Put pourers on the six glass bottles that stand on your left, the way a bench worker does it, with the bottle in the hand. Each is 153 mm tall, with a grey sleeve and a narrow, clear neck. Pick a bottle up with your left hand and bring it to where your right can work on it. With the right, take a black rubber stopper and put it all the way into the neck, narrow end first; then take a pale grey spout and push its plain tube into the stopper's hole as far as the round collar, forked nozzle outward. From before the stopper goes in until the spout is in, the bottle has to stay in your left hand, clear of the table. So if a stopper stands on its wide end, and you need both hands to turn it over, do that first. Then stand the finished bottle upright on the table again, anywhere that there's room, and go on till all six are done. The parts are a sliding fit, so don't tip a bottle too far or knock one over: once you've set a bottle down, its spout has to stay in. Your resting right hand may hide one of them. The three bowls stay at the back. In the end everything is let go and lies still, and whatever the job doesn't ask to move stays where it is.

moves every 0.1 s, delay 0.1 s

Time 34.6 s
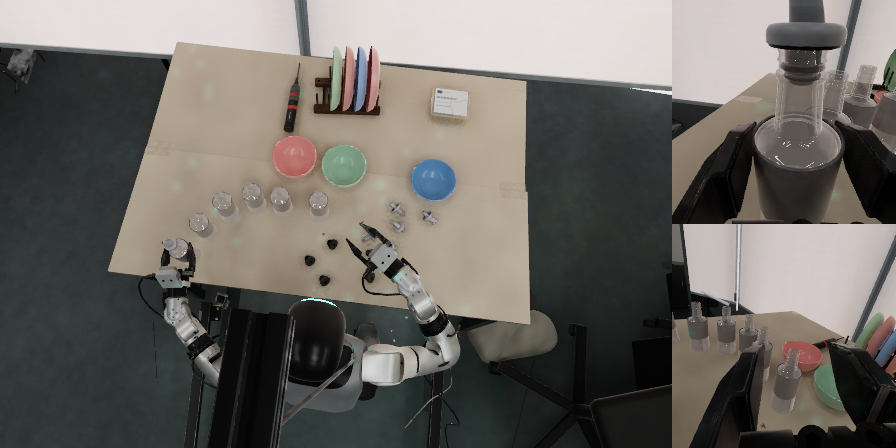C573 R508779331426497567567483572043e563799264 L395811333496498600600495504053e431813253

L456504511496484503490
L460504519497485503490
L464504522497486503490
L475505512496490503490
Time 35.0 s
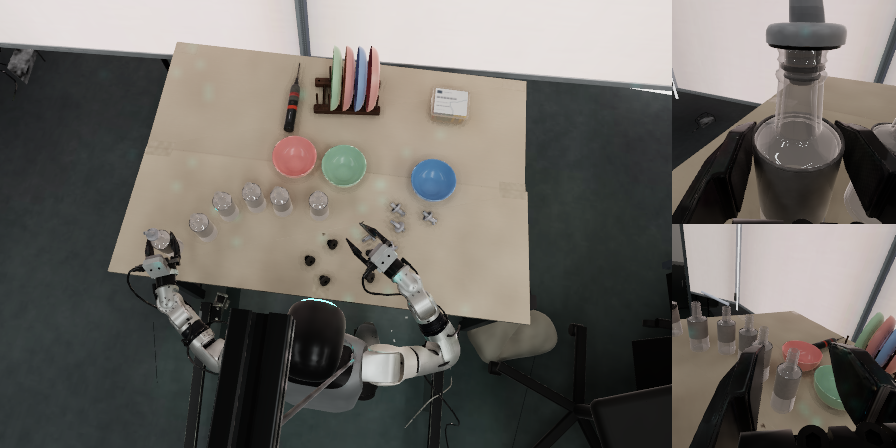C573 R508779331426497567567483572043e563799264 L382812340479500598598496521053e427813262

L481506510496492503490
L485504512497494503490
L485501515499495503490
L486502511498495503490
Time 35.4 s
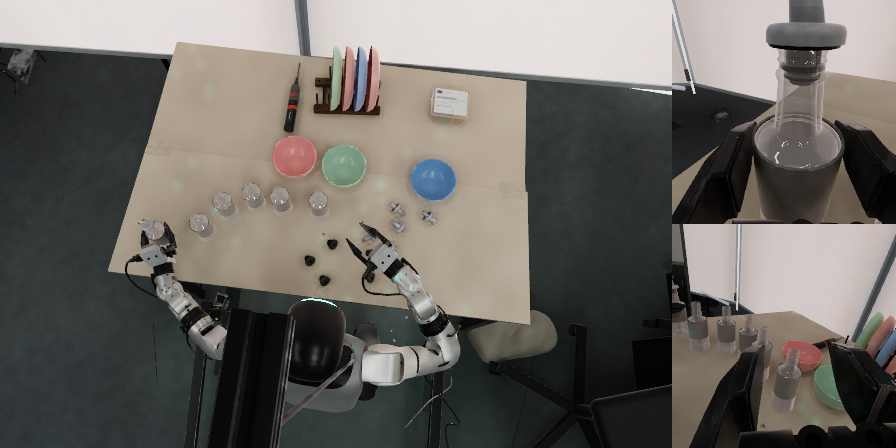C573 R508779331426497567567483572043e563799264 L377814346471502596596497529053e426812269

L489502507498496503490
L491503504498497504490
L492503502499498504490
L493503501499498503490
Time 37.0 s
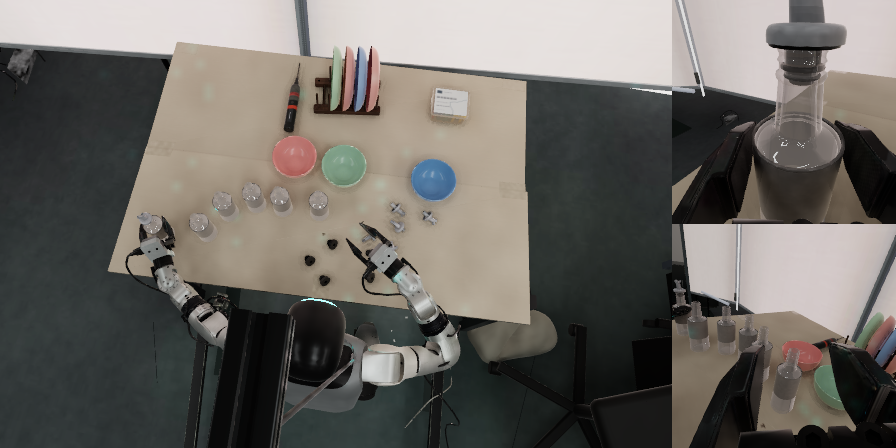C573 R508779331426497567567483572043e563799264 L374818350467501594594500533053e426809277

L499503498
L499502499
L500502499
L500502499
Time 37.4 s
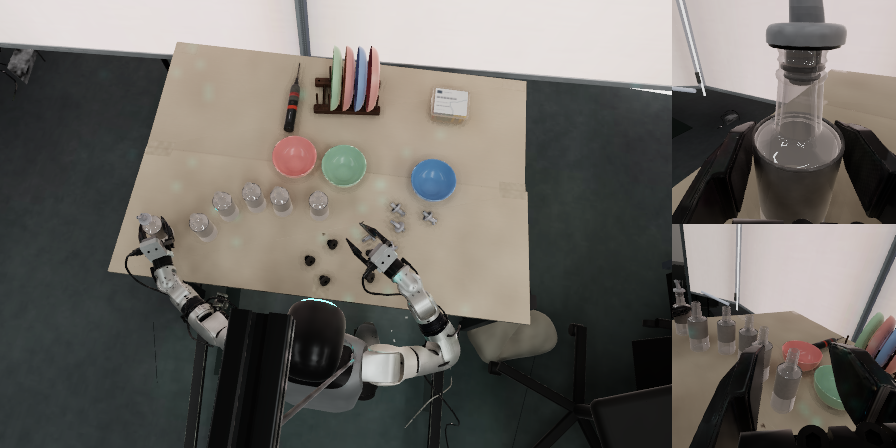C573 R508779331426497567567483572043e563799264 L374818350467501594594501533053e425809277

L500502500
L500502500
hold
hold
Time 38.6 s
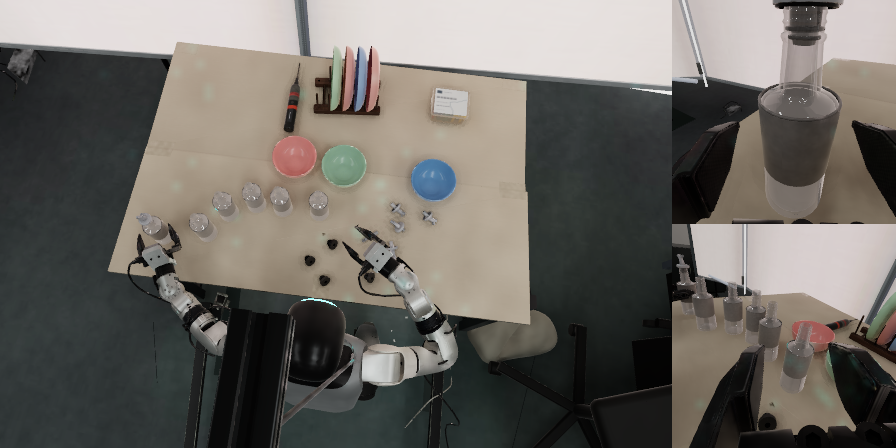C573 R506791332424508564563486576043e562801264 L376822343466506594594501534077e427812270

R494529503495498495500 L514478486504503501500
R493533504495497494500 L518476485504505501500
R494526503496497495500 L516479487503505501500
R493528503496497494500 L522477496504509501500
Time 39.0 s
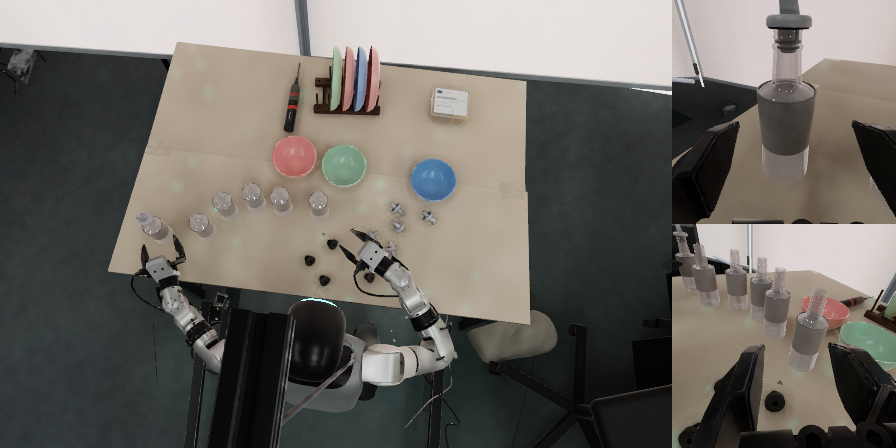C573 R504803333423518561560488579043e560803265 L381818336470505595595500530077e429814260

R492532503495497494500 L529477500503513501500
R493526503496497495500 L525482500502511501500
R494528503495497495500 L528489502502513500500
R493529504495497495500 L530495503502515500500
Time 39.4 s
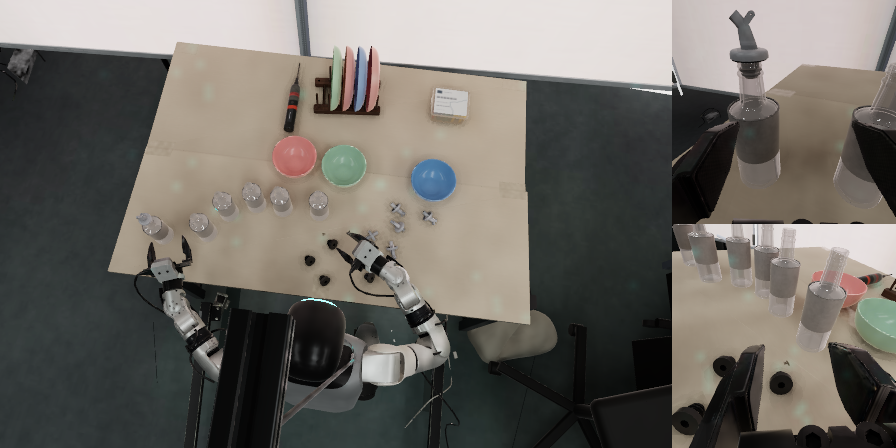C573 R502813334423526557557490581043e558805267 L389813336481504598598500519077e429813255

R493527503496497495500 L527497502502514500500
R494523502497497495500 L522500501502511501500
R494519502497497496500 L519503501502510501500
R494516503498498497500 L517504501502509501500
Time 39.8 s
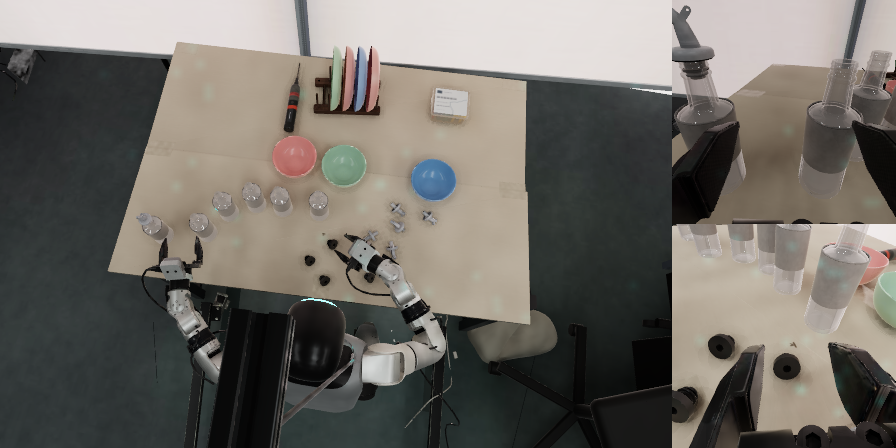C573 R500823335423534554555493583043e556806269 L398813337497503600600500503077e430813254

R495513502498498497500 L512505500501507501500
R496510501499498498500 L510504500501505501500
R496507501 L507503500501504501500
R495505501500498499500 L506503500501503501500
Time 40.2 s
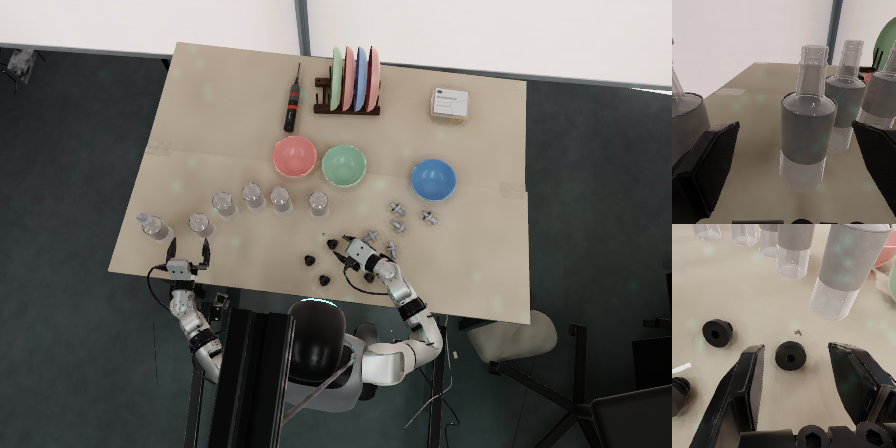C573 R500829336423538551553494584043e554807271 L403816338506503600600500494077e430814254

R495504502 L505503500
R496504502500498498500 L505502501501502500500
R496503501 L505502501501503500500
R496500501 L503500500
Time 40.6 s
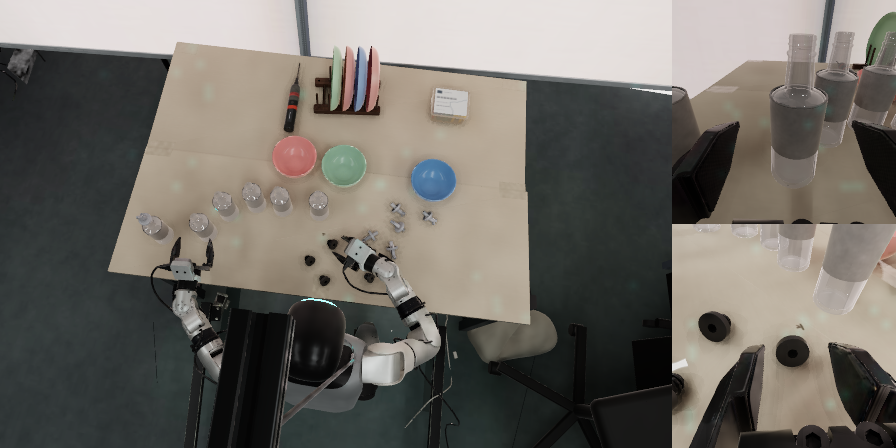C573 R499831336423540550553495585043e554807271 L405818338509504600600499491077e431814255

R496498500 L500498500
R497497501 L499497500
R497496501 L499497500
R497496501 L499495499
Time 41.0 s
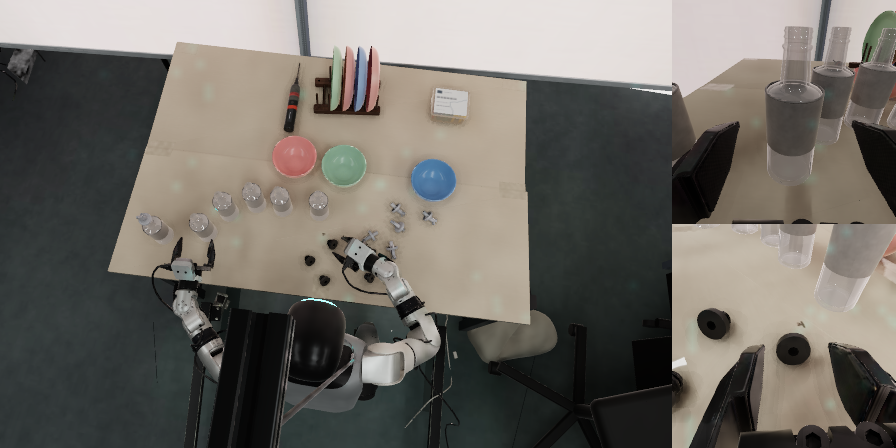C573 R499832336423541550552495585043e553807272 L405819338510504599599499490077e431814255

R496496501 L500495499
R497497500 L499496500
R498498500 L499496500
L499498500
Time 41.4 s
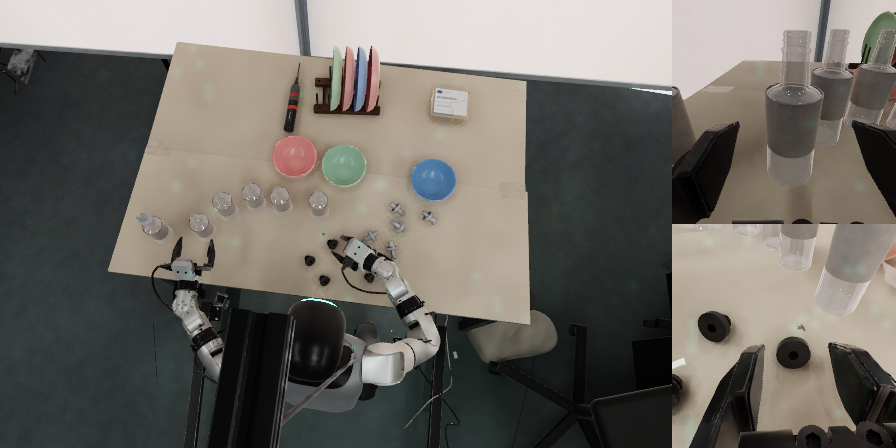C573 R499831336423540550552494585043e553807272 L405818338510503599599500490077e431814255

hold
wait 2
R499502501499500498500 L500499502
R498504501498500497500 L501499504
R497510502496500494500 L502499511
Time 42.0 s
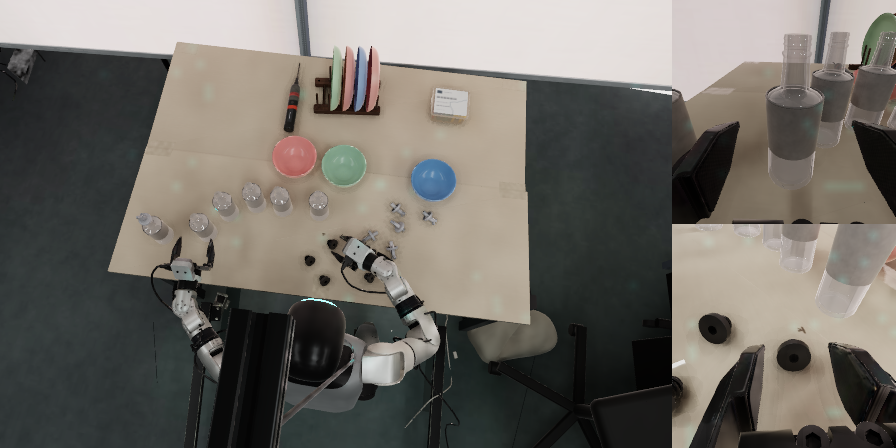C573 R498831337423541549551493586043e553807273 L405818338510503599599500490077e431814255

R496514503494501493500 L503501518
R496515503495501493500 L503503522499500500490
R499515503496501495500 L502506521498499500490
R500512502497501496500 L502506518498499500494
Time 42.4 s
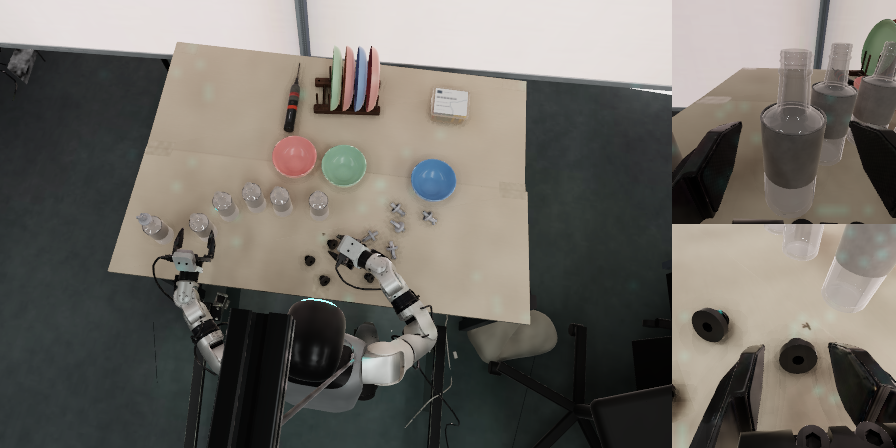C573 R496834338426548547550494586043e551807276 L406816345511501599599500489071e430815260

R500508502498501498500 L502506512
R500506501 L502506510498500500495
R500506501 L502505510
R500505502 L502503510
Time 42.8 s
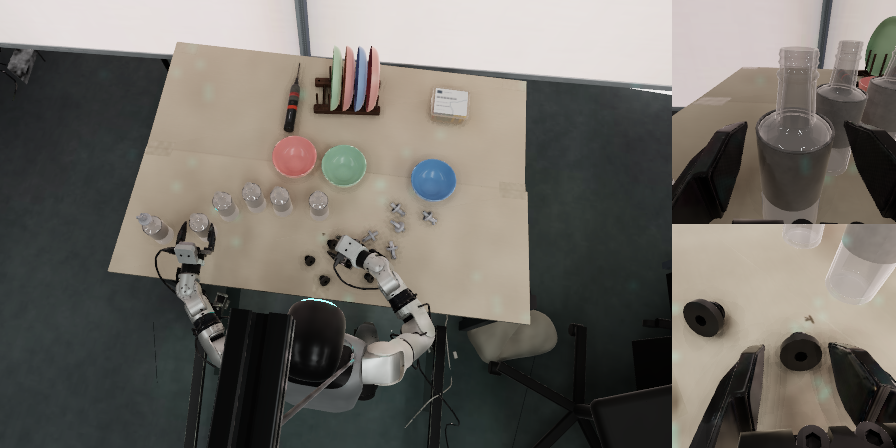C573 R495837338427551546551495586043e550807277 L407817349510501599599500490065e430815264

R500505502 L502503509
R500504502 L502503509
R500504501 L502503508
R499504501 L502503508
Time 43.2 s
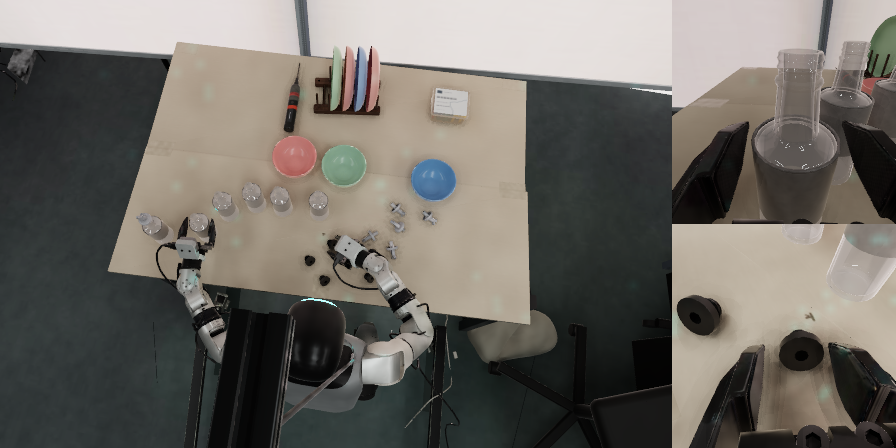C573 R495838338427551546551495586043e549808277 L407817352510502599599500490064e430815267

R500503501500500499473 L502503506499500500479
R500502501500500499473 L501503503499500500479
R501501501500500500485 L501502502499501501488
R501501500500500500490 L502502502499501501490
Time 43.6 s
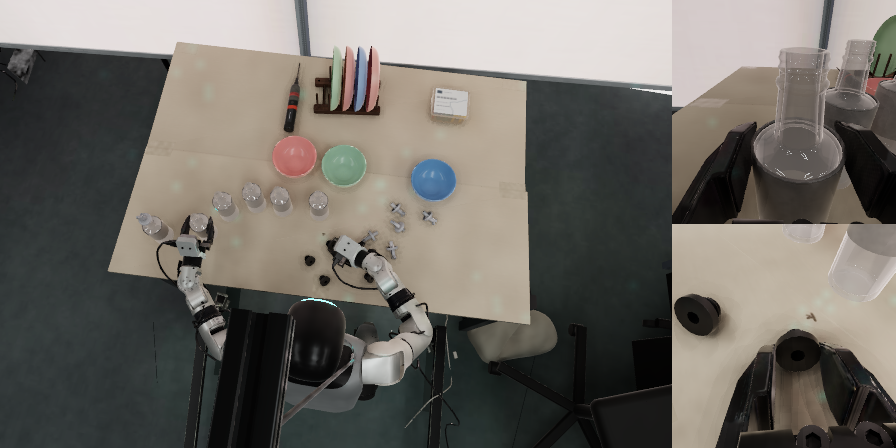C573 R495839339427551546550494586028e549808277 L407817353510502599600500490053e430815268

R501501500500500500490 L502502502499500500490
R501501500500501500490 L502502501500500500490
L502501501
L502501501
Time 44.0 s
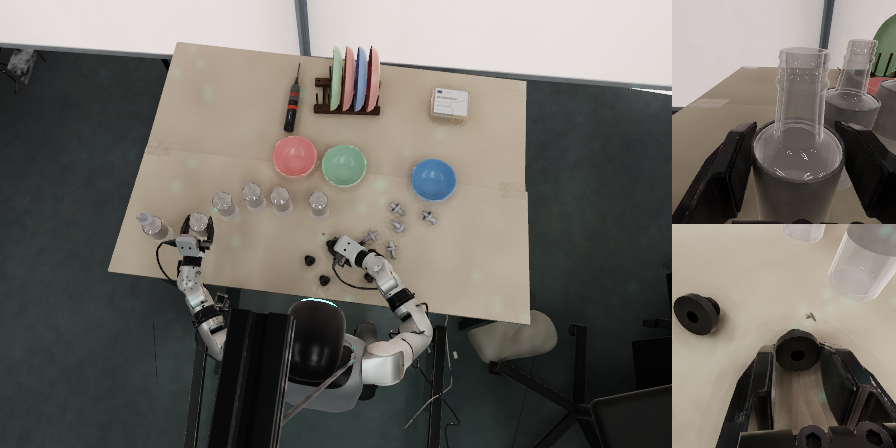C573 R495839339427551546550494586028e549808277 L407817354510502599600500490053e430814268

hold
hold
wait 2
R501496500 L501497499
R501491500 L502492499
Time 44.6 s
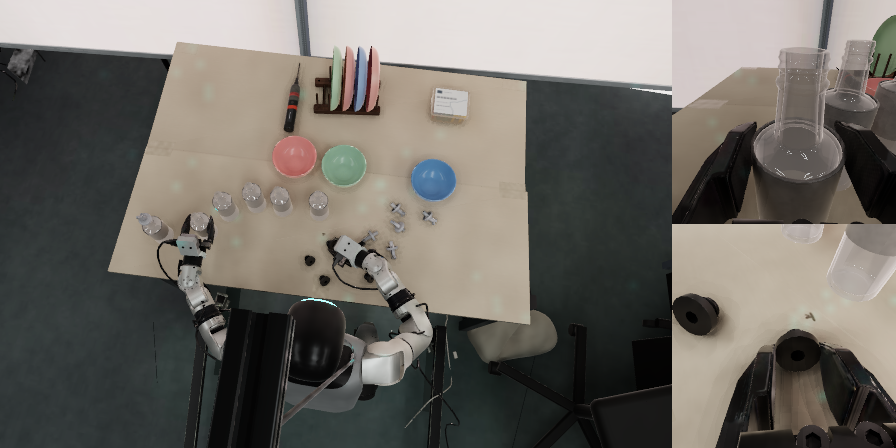C573 R495839339427551547551494586028e549808277 L407817354510502599599500490053e430815268

R503478499498499500490 L512484496499502503490
R504467500497498500490 L521477494500503506490
R505463499495497501490 L532474493503504510490
R506465497493496502490 L539475493504505511490
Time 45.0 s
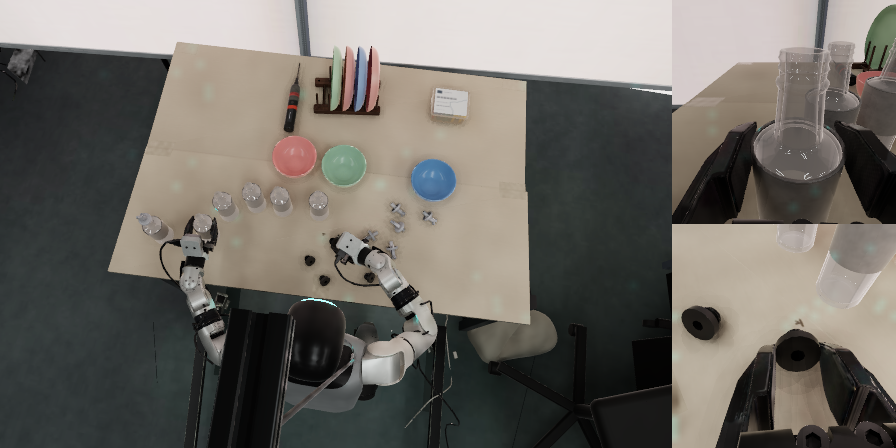C573 R497832339429553545551495586028e552805278 L411815352511506599599504488053e429814264

R507469497492496502490 L539479493503505512490
R508470498492496501490 L540482494503505513490
R508470499492496501490 L541485495503505514490
R508470499493497501490 L542488496503505514490
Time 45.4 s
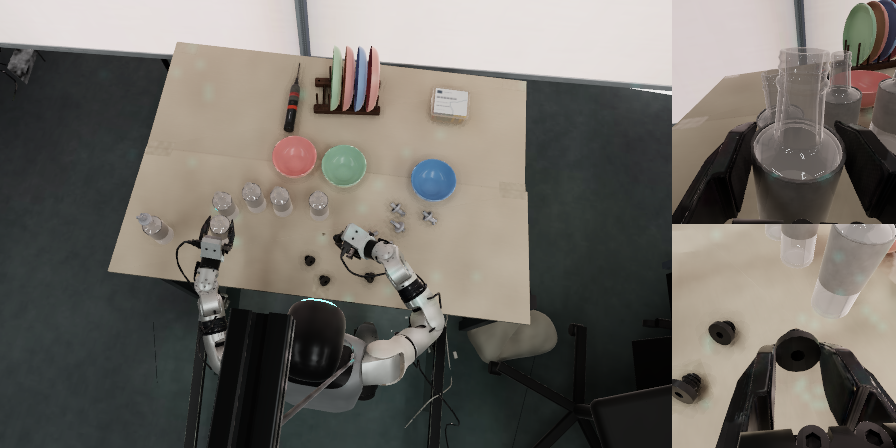C573 R500822339427557537547502588028e555798282 L425810350516507598597517483053e431815260

R508470499492497502490 L542491497503506514490
R509471500492497502490 L543495498503506514490
R508472501492497501490 L541497499502505514490
R508474500492497501490 L541498500502505515490
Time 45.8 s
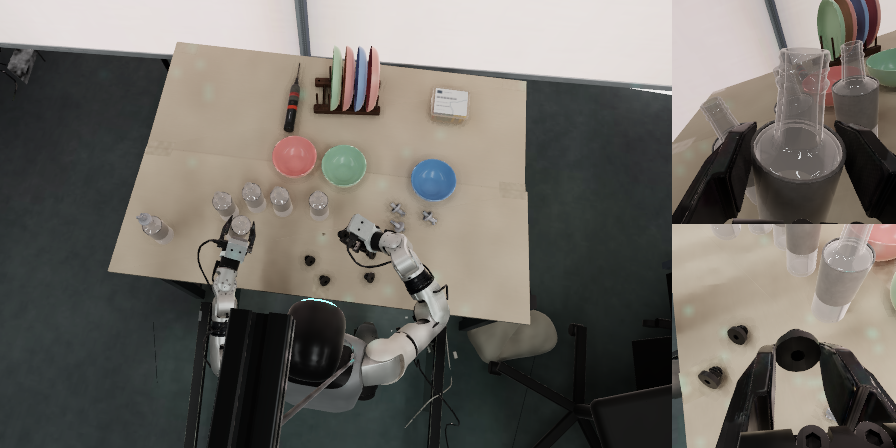C573 R503812339425560529543509590028e556791286 L439809349522510597591533476053e431815259

R507476500491497501490 L542499501503506515490
R507479500491498501490 L541499501503506514490
R505482500492498501490 L541500501503506514490
R503484501492497501490 L541501500503505515490
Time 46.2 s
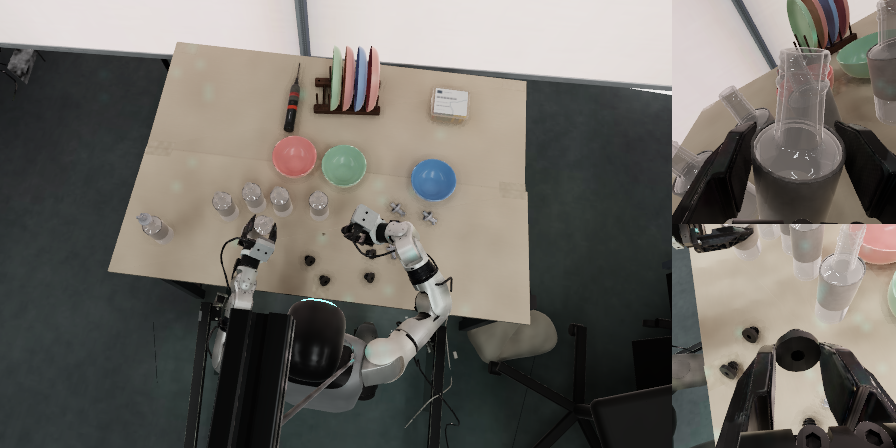C573 R505804339425562521540517590028e556783290 L454810350527514595583548470053e432816262

R502486502493497501490 L540501500503505515490
R500491503494499500490 L540501499502505514490
R498495503496499500490 L541500499502505514490
R496496504497499500490 L540500498502505514490
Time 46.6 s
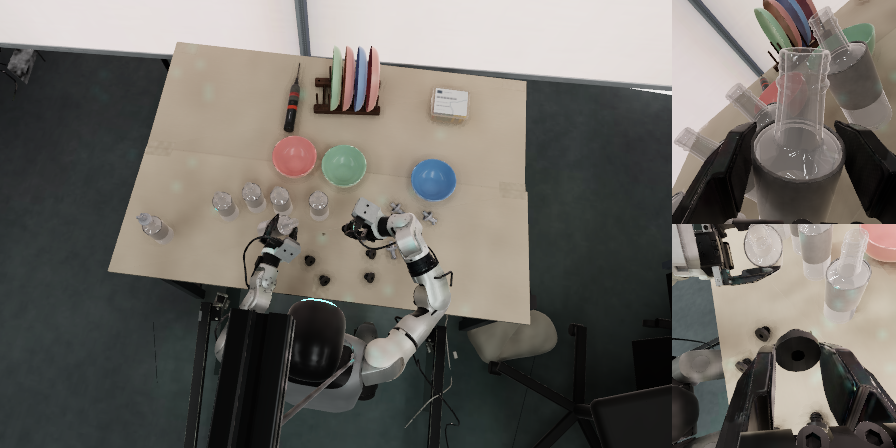C573 R505800339424563513536526590028e554778293 L469812350531518593570562465053e434817268

R498496504 L525499498502503509490
R498498503 L521498497502502507490
R497498503 L521497498503502507490
R496498503 L523494499503503507490
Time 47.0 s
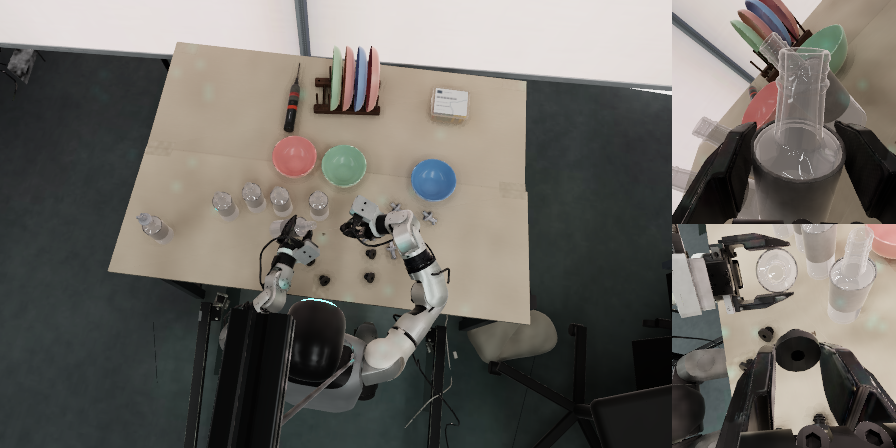C573 R504800339424564510535528589028e552778294 L479813349533522592560570462053e437817275

R497499503 L518497499502502506490
R498499503 L514498500502501505490
R499498503 L511497500502501504490
R499498503 L509495501503501503490
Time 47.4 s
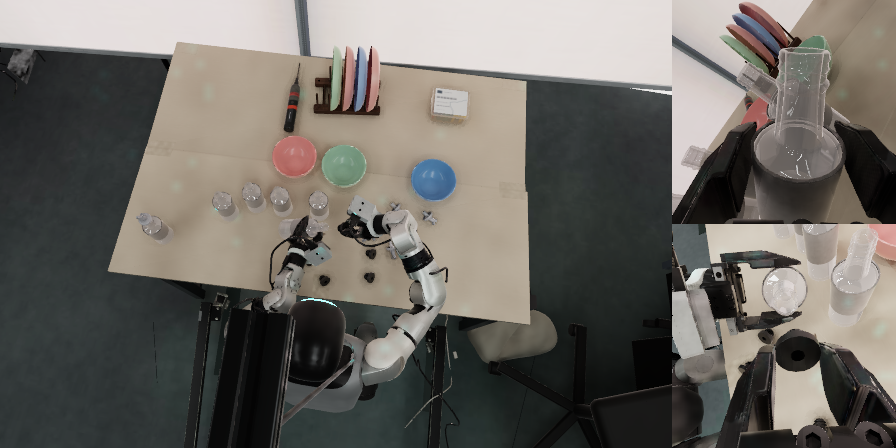C573 R503801340424564510535528589028e552778295 L485813349534524591554574460053e440817279

R499498503 L508494501503500502490
R499498502 L509494501503500502490
R499498502 L509494501503500502490
R499497502 L509494501503501502490
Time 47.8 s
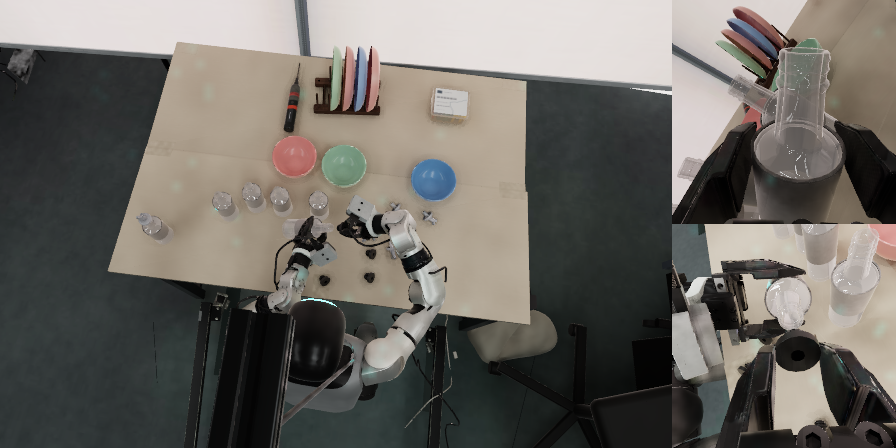C573 R502801340424564511535528589028e551778295 L488814348534525590550576459053e441817281

R499497502 L505494501
R499496502 L502493501
R500496502 L501492502
R500496502 L501492502
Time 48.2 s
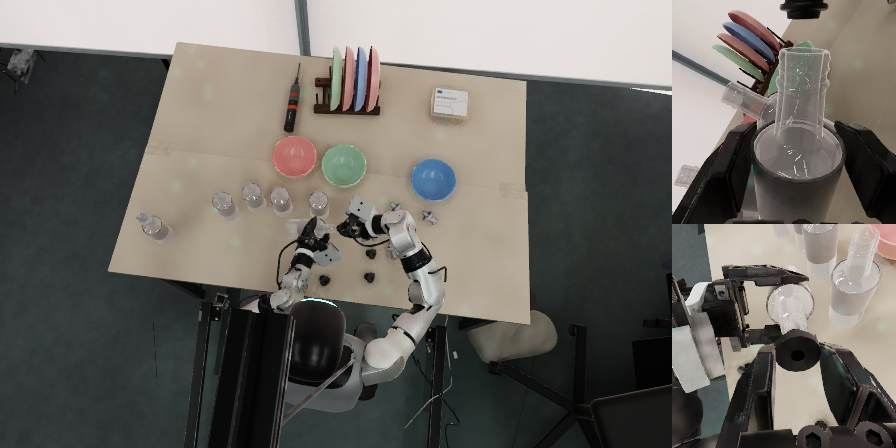C573 R502802340424564511536528589028e551778295 L490814348535526590548577459053e442817282

R500496502 L501492502
R500497501 L501492502503499499490
L500493502
L500495501
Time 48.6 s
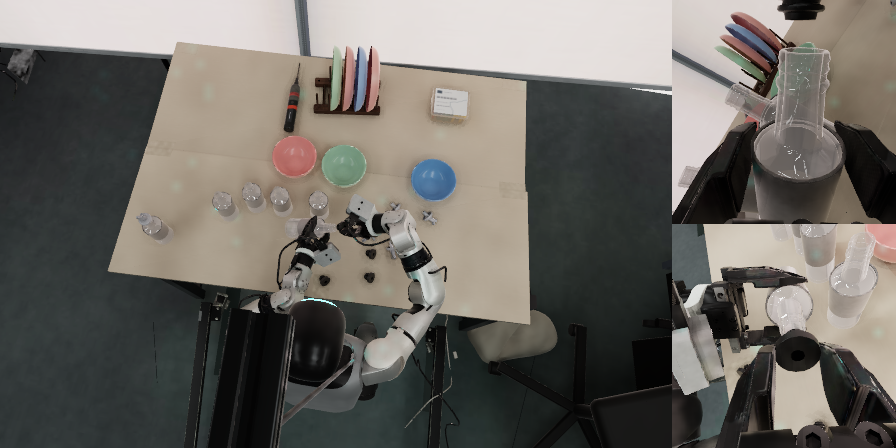C573 R502801340424563511536527589028e551778295 L490813349535525590549578460053e442817283

L500498500
hold
hold
hold
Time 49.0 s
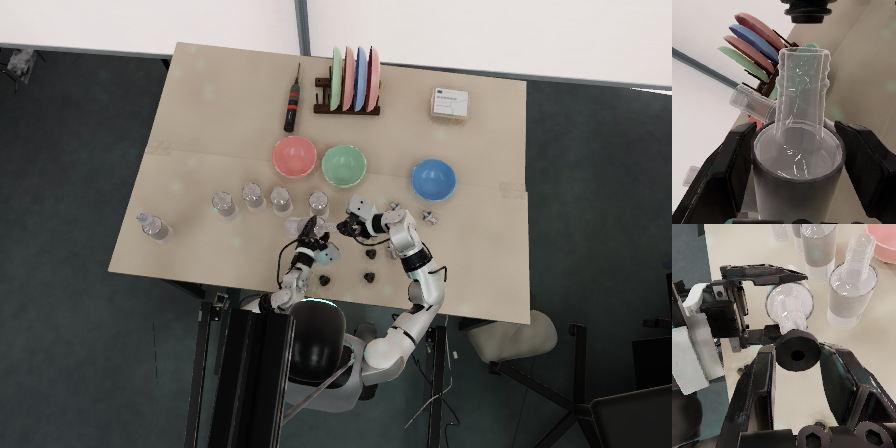C573 R502801340423563511536527589028e551778295 L490812349534524591549578461053e443817283

R499501499500500501490
R498501499500499502490
R498502499
R499502499
R498503499
R497504500
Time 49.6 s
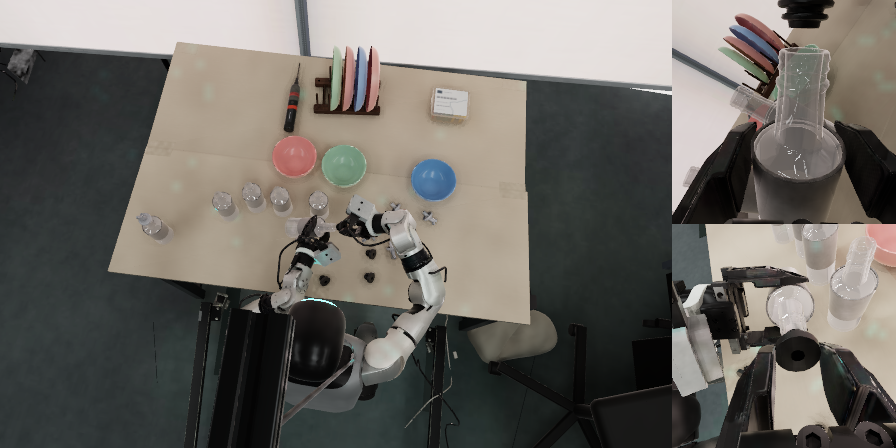C573 R502801340423562511535527590028e551779295 L490812349534524591549578461053e443817283

R496505500
R496505500
R495507501
R494507501
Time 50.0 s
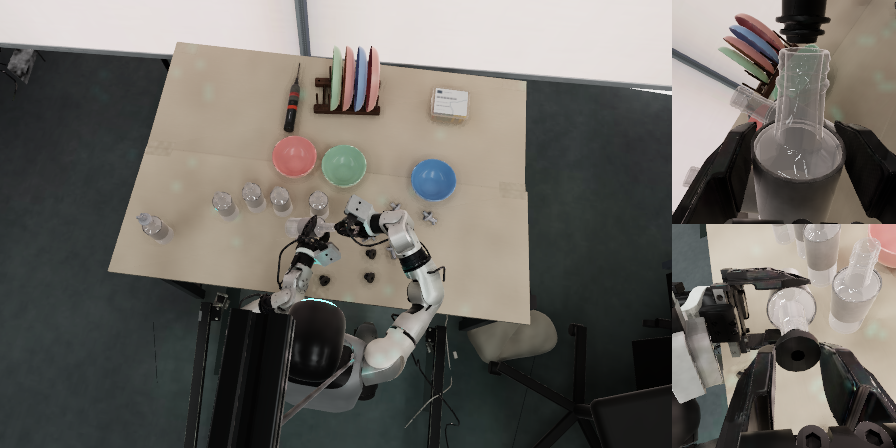C573 R500801340423562511534527590028e550779295 L490812349534524591549578461053e443817283

R494507501
R494507501
R494507500
R494507500
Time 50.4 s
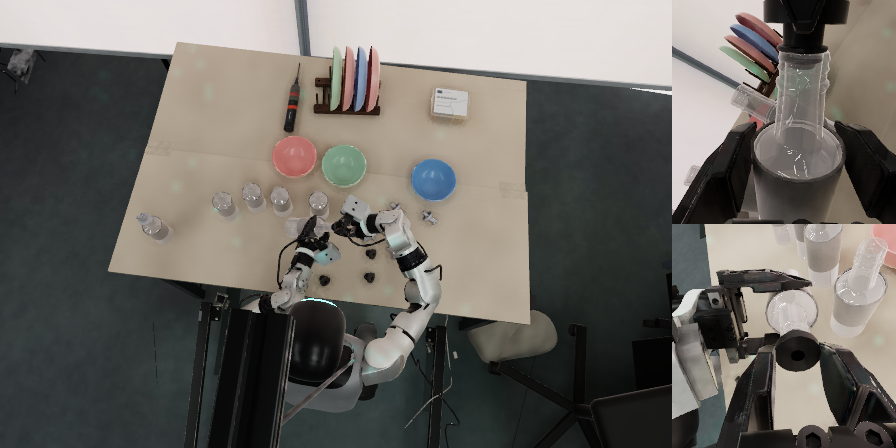C573 R498803341422562511534527590028e549780296 L490812349534524591549578461053e443817283

R494507500
R493507500
R493506500
R495505500
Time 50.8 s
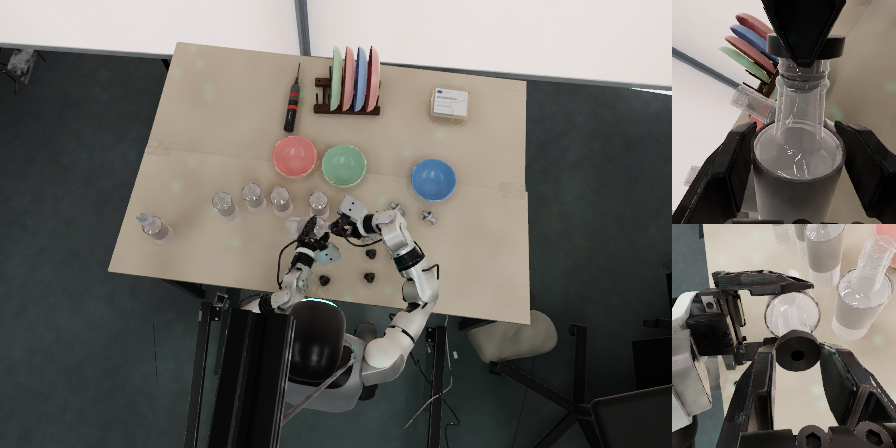C573 R496804341422562511535527590028e548781297 L490812349534524591549578461053e443817283

R497504499
R497503499 L502499500
R497503499 L502499500
R498503499
R498503499
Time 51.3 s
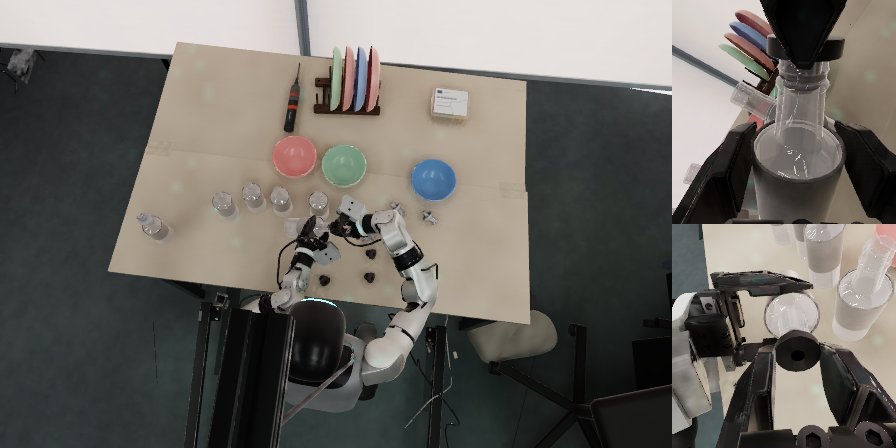C573 R496805342422562511535527590028e548781297 L489812349533525591549578461053e443817283

R498503498 L502499499
R498503498 L502499499
R498502498 L502499499
R498502499 L502498500
R498502498 L501499500
R499502499499500500516 L501499499
